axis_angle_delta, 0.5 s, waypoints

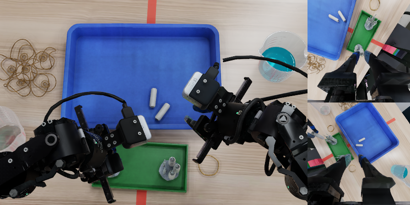R 288 -91 155, 30 56 -77, 87 -49 -1, 19. L 205 42 131, 12 -28 -95, -91 -42 1, 13. Camera 53 -39 900, 32 2 -95, 7 -100 0

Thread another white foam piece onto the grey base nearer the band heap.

right position: 0.1 0.0 0.1; rotation: 0.25 -0.87 -0.43 0.1; gripper: 2.0
left position: 0.1 0.3 -0.4; rotation: -0.31 0.28 0.91 0.2; gripper: 0.7
